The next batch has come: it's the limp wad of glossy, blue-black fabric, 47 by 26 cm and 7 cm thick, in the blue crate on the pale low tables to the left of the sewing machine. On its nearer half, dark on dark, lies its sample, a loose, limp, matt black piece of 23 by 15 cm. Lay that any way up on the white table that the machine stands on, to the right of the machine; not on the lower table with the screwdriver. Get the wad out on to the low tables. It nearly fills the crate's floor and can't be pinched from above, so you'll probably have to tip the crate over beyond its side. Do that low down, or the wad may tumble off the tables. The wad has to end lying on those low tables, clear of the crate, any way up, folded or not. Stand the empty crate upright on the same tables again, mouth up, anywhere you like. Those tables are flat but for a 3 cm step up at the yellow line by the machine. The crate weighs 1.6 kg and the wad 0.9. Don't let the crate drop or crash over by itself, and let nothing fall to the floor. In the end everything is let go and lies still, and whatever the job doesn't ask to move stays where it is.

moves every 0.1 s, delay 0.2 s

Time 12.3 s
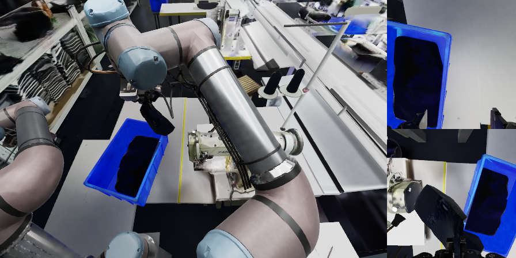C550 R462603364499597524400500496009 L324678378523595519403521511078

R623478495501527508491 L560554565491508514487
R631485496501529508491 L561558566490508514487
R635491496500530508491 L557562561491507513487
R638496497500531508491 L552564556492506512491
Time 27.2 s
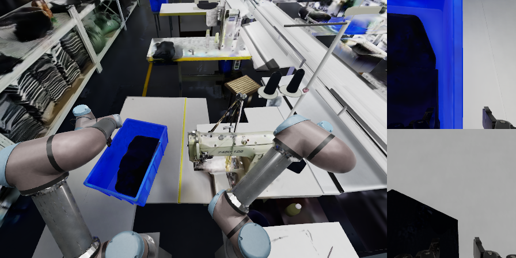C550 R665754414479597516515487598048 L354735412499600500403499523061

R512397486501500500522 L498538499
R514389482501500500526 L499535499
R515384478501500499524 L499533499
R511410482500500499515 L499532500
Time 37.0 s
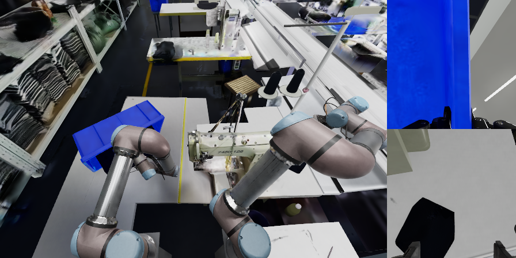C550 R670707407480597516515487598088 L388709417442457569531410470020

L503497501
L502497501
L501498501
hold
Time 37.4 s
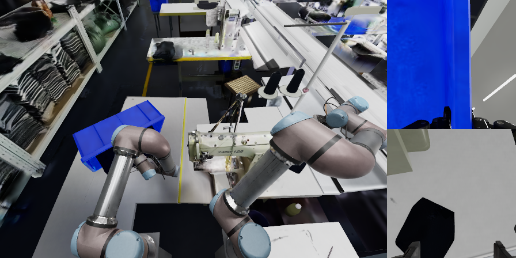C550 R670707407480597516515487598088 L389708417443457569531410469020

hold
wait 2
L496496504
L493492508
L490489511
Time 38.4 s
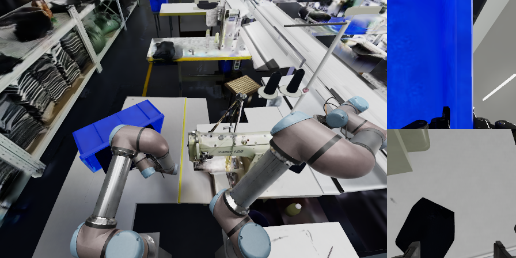C550 R670707407480597516515487598088 L387706420443456570531410469023

L486487516499500499476
L485488517499500499475
L485489517499499499474
L484489517499499498473
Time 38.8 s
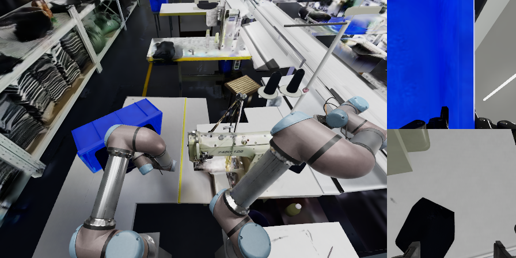C550 R670707407480597516515487598088 L384703424443457570530410469027

L484490517498499498490
L484490517
L484490517
L484489517498500498490
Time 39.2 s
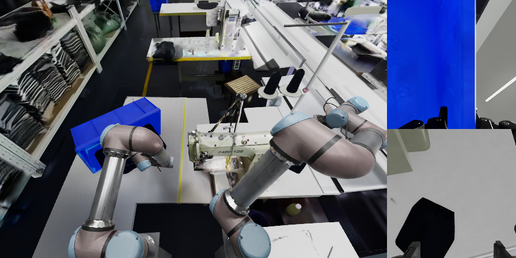C550 R670707407480597516515487598088 L380700428442459570530409471029

L484489517
L485488516
L486487515499500498490
L489485512
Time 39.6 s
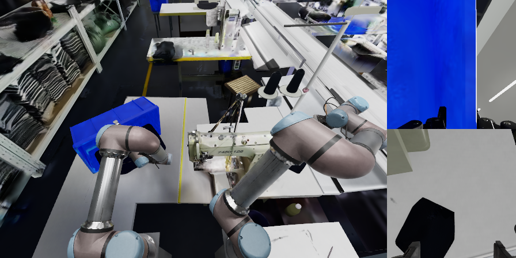C550 R670707407480597516515487598088 L377698432442461571528408472032

L490483510
L493480507
L495477505
L497475502
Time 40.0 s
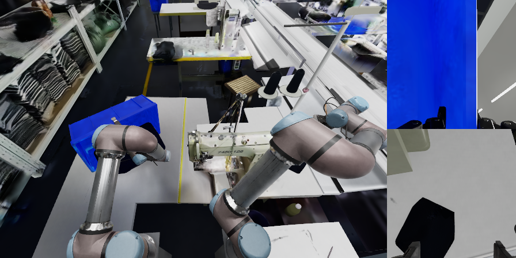C550 R670707407480597516515487598088 L374695435441462571527408473033

L498474500
L499474499
L499473498
L499473498
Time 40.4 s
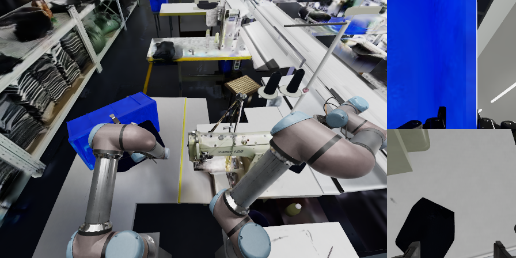C550 R670707407480597516515487598088 L374689437441462571527408473033

L499473498
L500473498
L500472498
L500472498499500499490
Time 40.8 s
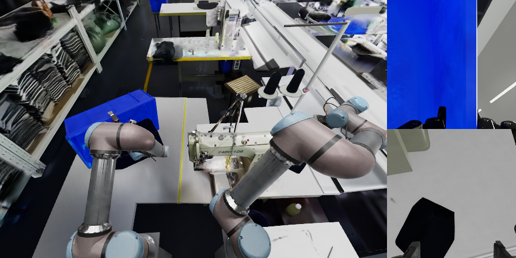C550 R670707407480597516515487598088 L374683436441462571527408473033

L499471499
L498471500
L497470501498500498490
L496469503498499498490
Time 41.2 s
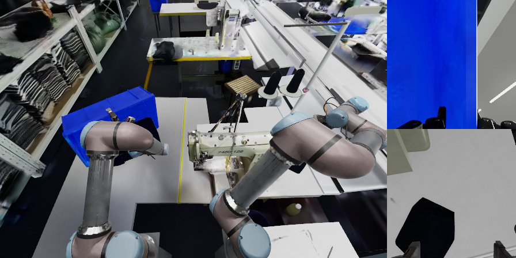C550 R670707407480597516515487598088 L374676436441463572527407474033

L494468504497499497490
L492468506496499497490
L491468507496499497490
L490468508494500495490
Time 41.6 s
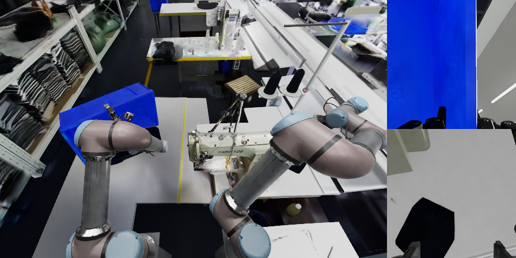C550 R670707407480597516515487598088 L373668437441465572525406475033

L489467509493500494490
L487468511490500492490
L486468513487499490490
L484469516483499486490
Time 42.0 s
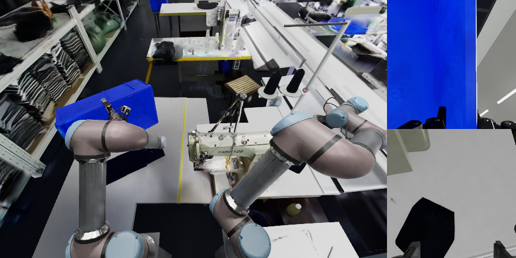C550 R670707407480597516515487598088 L371660440440470574522405479033

L482470517480499483490
L480471519476499480490
L478472520473499478490
L483479514478499483490
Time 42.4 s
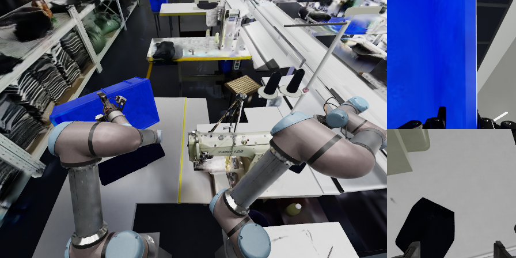C550 R670707407480597516515487598088 L368652444438487577511401492033

L488486508485499488490
L492492503492499493469
L495496501496499496471
L496498500498499498473
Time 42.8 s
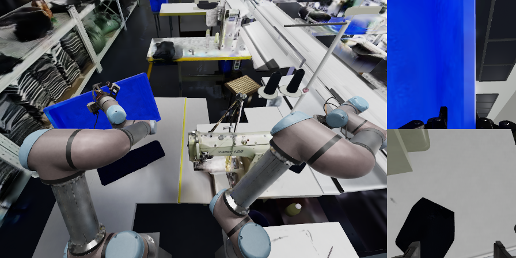C550 R670707407480597516515487598088 L364647448437511577496401511028

L497498499499499499476
L498499499500499500479
L499499499501499500481
L499500499501499501481
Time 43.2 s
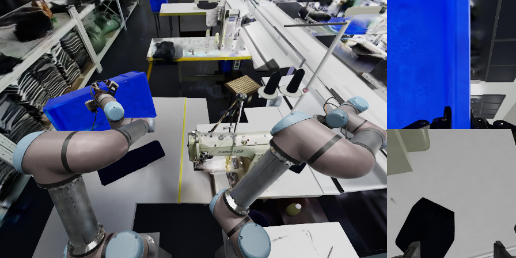C550 R670707407480597516515487598088 L363646448437515577494401514019

L500500500501500501481
hold
L501502501
L501503501
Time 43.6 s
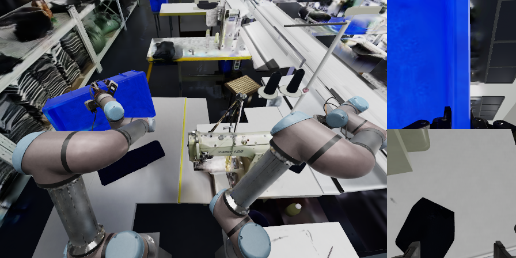C550 R670707407480597516515487598088 L363645448437514576494401513019

L501502501
L501502501
hold
hold
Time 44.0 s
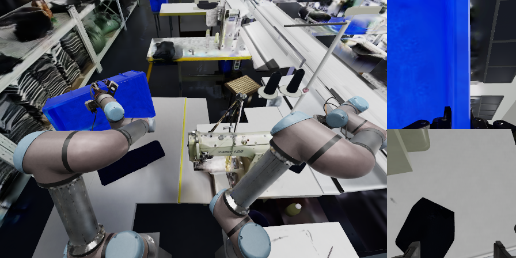C550 R670707407480597516515487598088 L363646448437513576494401513019

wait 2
L481502484493494493490
L462504469487488486490
L445504451482483481490
L434503438480480477490
L435507427480479477490
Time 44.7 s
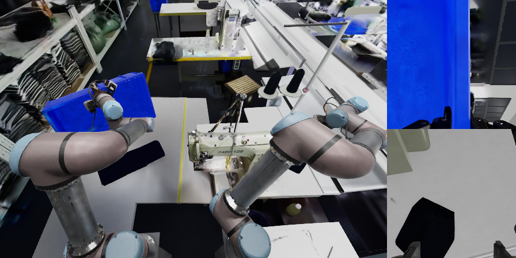C550 R670707407480597516515487598088 L360647446435521573489402518019

L437509419481478478490
L444512410484479481490
L450514402487479483490
L458517394490480486490
